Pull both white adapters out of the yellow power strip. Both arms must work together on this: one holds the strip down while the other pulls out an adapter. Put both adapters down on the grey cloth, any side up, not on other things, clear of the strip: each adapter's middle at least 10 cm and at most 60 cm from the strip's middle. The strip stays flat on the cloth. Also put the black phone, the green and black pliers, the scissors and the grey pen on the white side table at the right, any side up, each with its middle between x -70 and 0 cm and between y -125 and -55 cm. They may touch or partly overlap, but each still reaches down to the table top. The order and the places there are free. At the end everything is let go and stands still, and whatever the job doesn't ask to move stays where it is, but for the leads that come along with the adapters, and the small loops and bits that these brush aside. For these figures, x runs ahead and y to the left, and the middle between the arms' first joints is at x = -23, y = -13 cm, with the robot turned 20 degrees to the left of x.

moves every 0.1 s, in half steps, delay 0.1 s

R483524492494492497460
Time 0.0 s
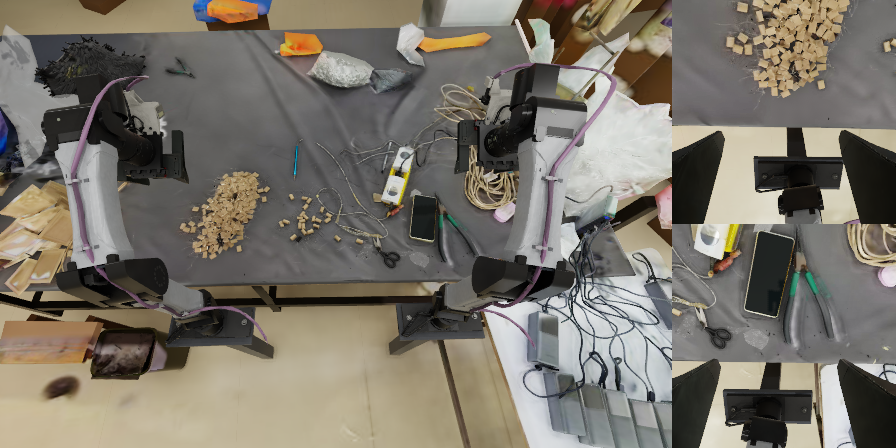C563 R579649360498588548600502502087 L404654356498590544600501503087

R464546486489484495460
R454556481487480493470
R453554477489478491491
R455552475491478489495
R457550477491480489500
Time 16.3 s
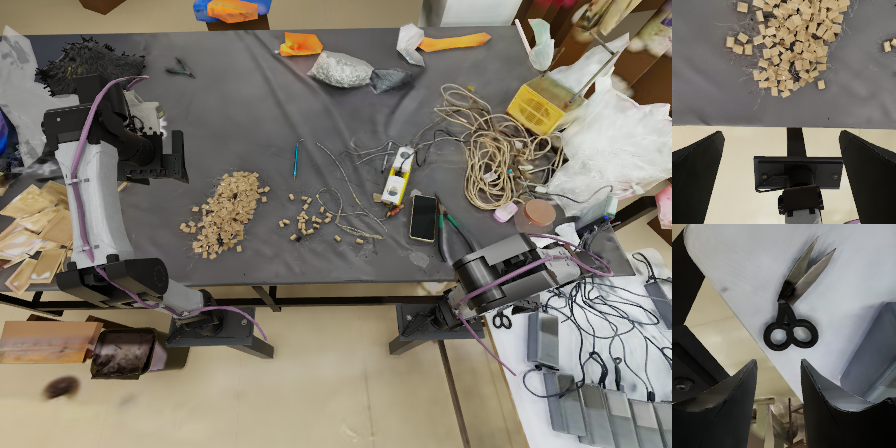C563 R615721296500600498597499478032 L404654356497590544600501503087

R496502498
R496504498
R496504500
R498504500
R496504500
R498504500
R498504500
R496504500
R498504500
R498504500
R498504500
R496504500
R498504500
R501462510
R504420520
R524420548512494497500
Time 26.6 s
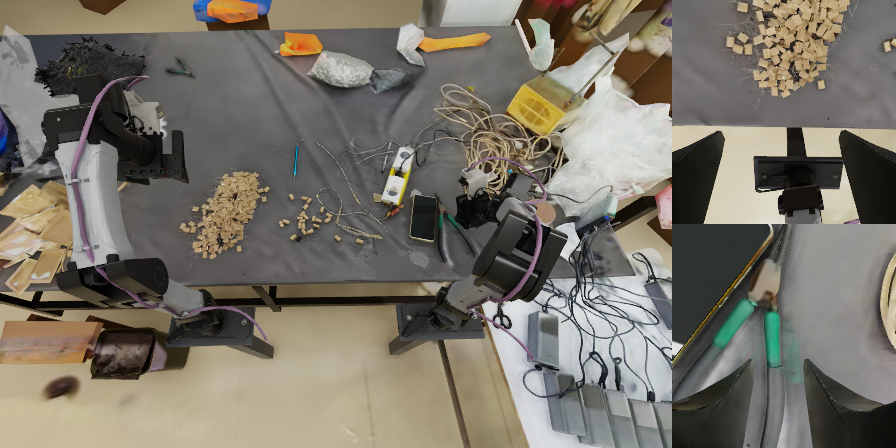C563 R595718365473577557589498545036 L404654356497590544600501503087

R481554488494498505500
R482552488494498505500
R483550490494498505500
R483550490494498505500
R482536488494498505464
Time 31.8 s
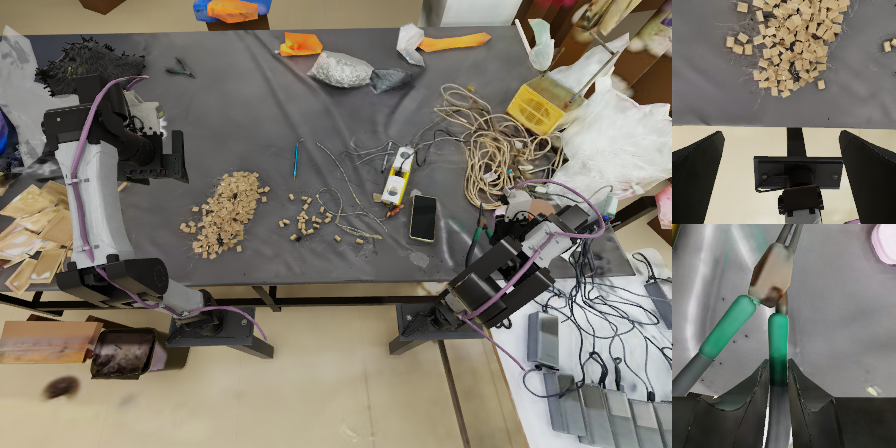C563 R611707340489579560599501516013 L404654356497590544600501503087

R540478459504534502490
R545478453504538502490
R542478461504534500490
R541476457504534498490
R546474448504540498490
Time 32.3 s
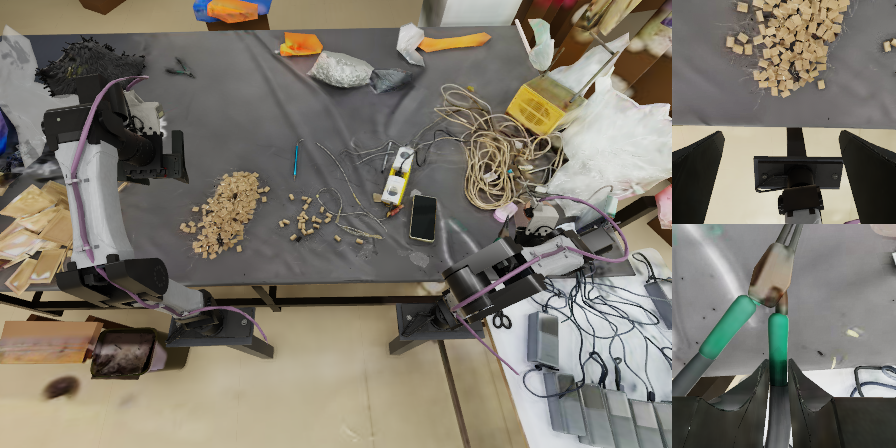C563 R620706330503579561600502493013 L404654356497590544600501503087

R539474457504534498490
R539476453504536498490
R542474445504540496490
R537474453504534496490
R534476448503534494490
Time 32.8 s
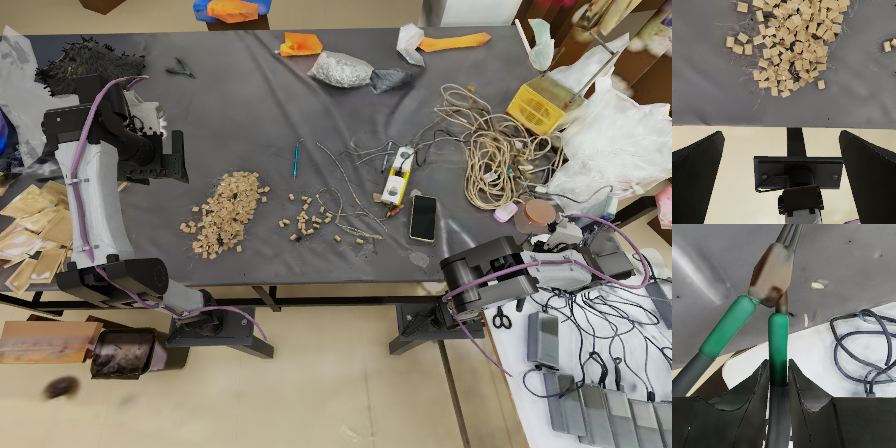C563 R627705319517580558595503468013 L404654356497590544600501503087

R535478438503538494490
R532478446503534494490
R528482442503534494490
R529484434503538494490
R524484443501532494490
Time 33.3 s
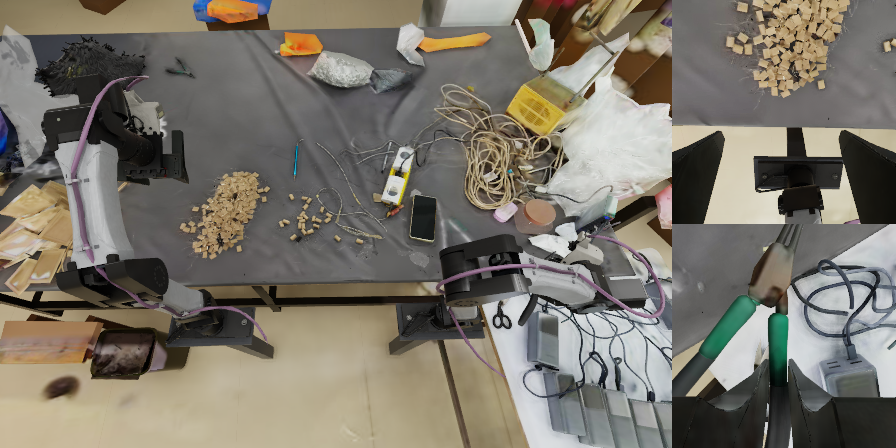C563 R632704307530579553585503447013 L404654356497590544600501503087

R521488441501534494490
R522490433501538494490
R519490439501534494490
R515494438502536496490
R516494430502540496490
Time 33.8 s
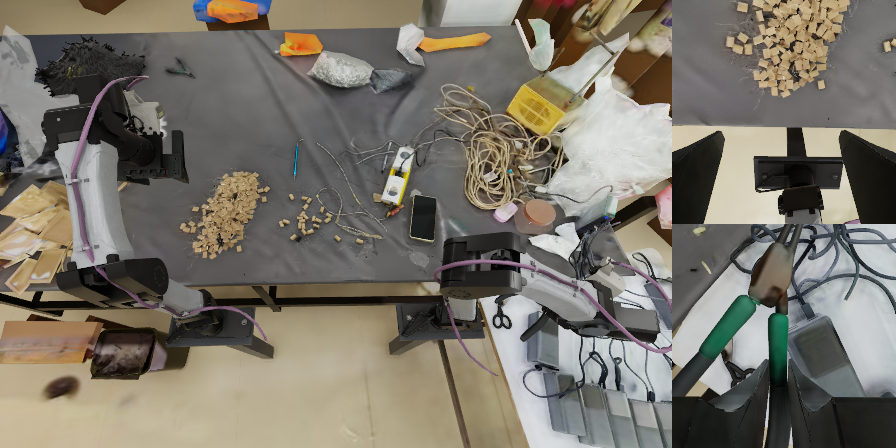C563 R637703293543579544570501429013 L404654356497590544600501503087

R513496438502534498490
R513500436502536500490
R518502429502540500490
R517502438502534500490
R515500434502536500490
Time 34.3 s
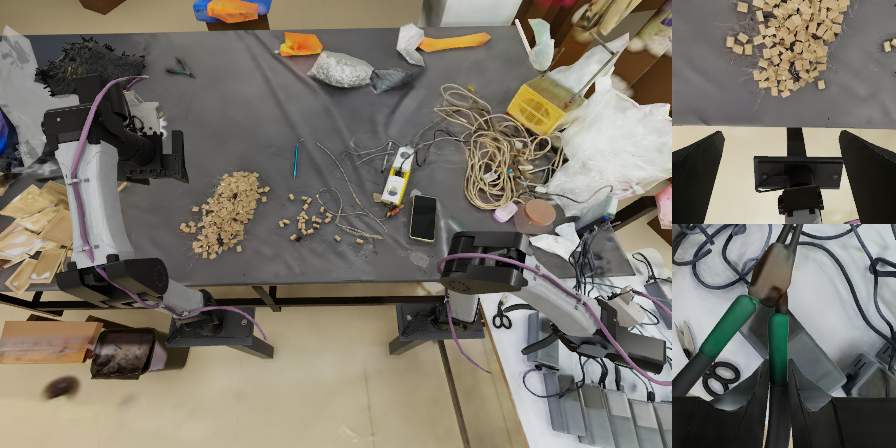C563 R640704280554578532551500414013 L404654356497590544600501503087

R520496425502540498490
R520492433500536498490
R522490429500538498490
R529484418500542496490
R528480424499538494490
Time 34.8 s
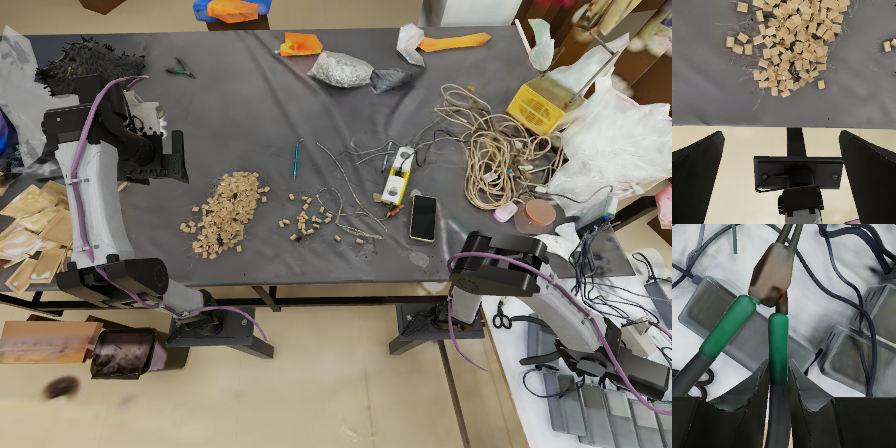C563 R642707267558579520531502405013 L404654356497590544600501503087

R525482423499540494490
R527484416499544494490
R526482425497538494490
R525482419498540496490
R526482412498544496490
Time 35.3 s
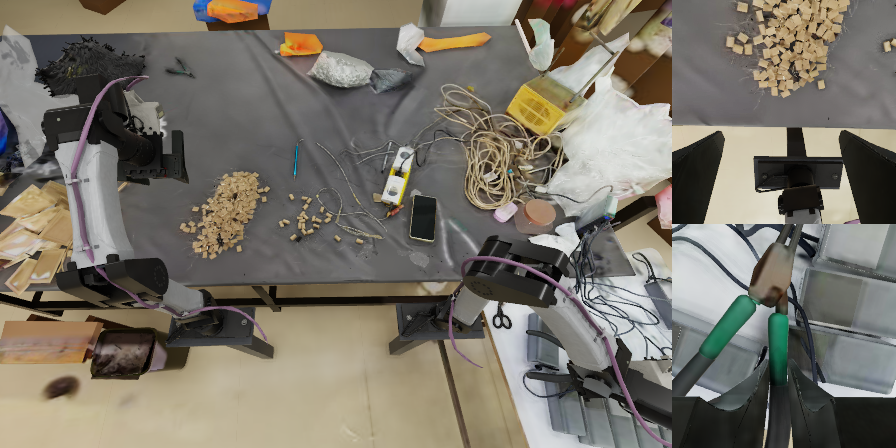C563 R645707254561579506507501400013 L404654356497590544600501503087

R525480419497540494490
R523482417497542494490
R524482411497544494490
R523480419497540494490
R522480413497542494490
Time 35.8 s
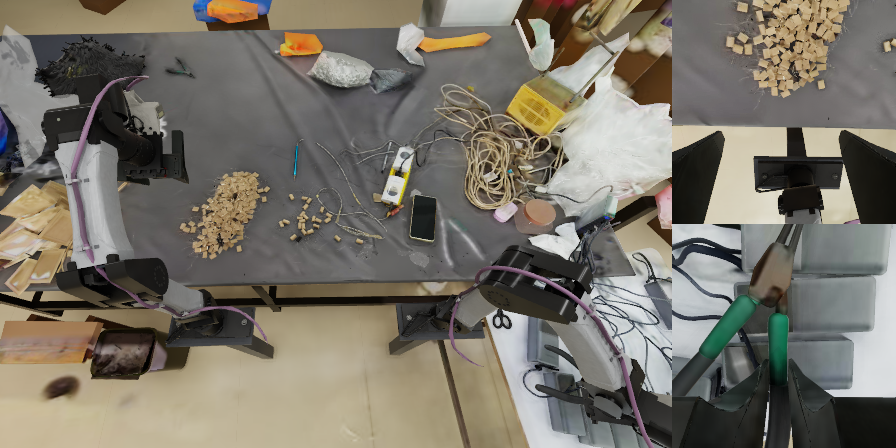C563 R648708239560579491484501401013 L404654356497590544600501503087

R523480407495546494490
R522480415495540494490
R520480413495544494490
R523480405495548494490
R520478413493542495490
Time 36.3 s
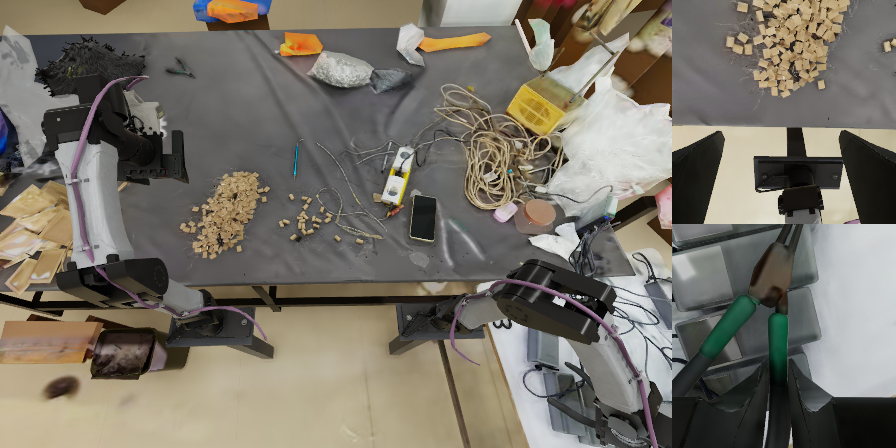C563 R651709226556580478462501407013 L404654356497590544600501503087

R517478407493546495490
R519478401493548493490
R518478411493542493490
R516480408493546495490
R517478403493548495490
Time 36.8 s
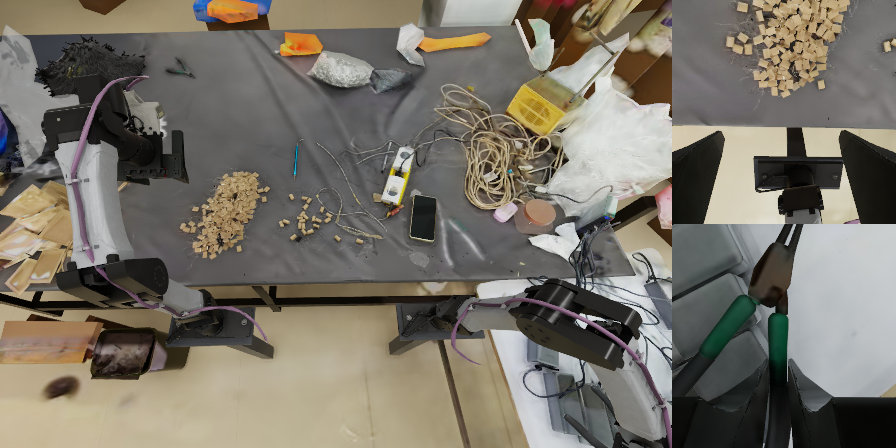C563 R654710212549580465441501419013 L404654356497590544600501503087

R516478414493542495490
R510480410493546495490
R509482404494550497490
R510480414493544495490
R508480411491548495490
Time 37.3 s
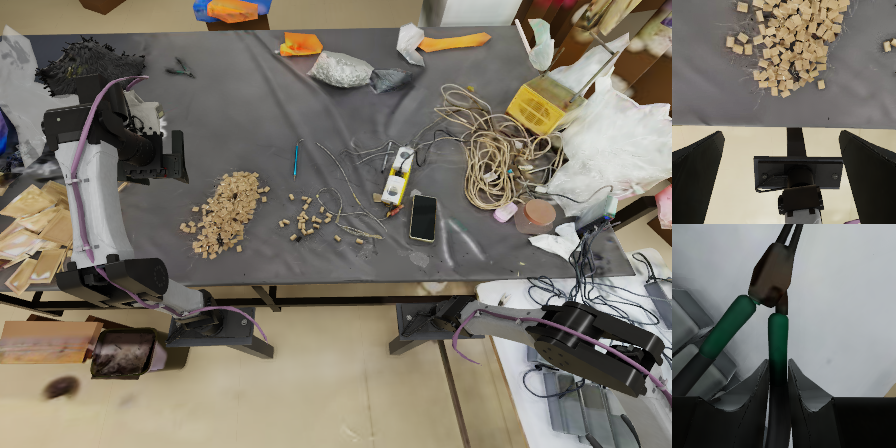C563 R658711197540580454424500435013 L404654356497590544600501503087

R507480405494550497490
R508478413491544495490
R505478407489548495490
R505478403492552497490
R508476413489546495490
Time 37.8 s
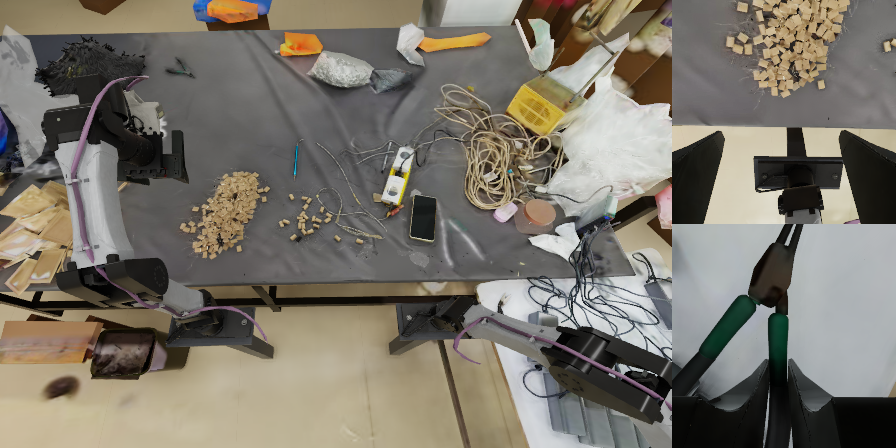C563 R661712184527581447411499454013 L404654356497590544600501503087

R504488413487550493490
R500496413489554495490
R501522423489544495490
R495546438492532497490
R491556455494520499490
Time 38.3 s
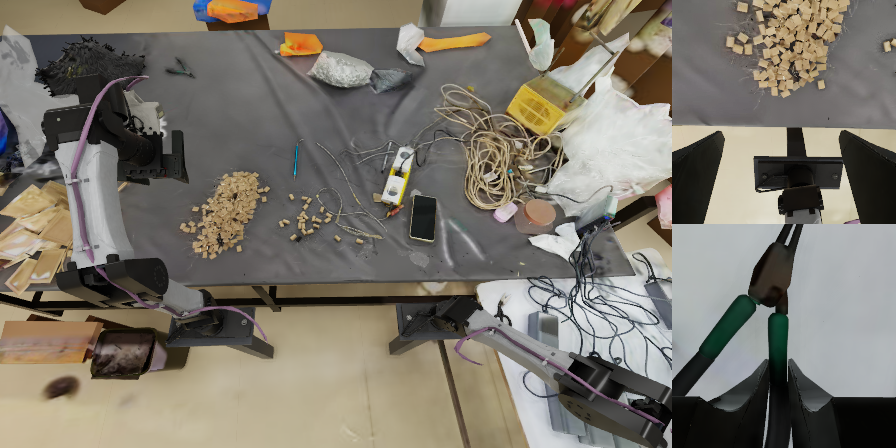C563 R663717171513581442403499476013 L404654356497590544600501503087

R494556462494516497490
R496556468492512497490
R493538477494510497490
R486540487496510500490
R483542490498510502490
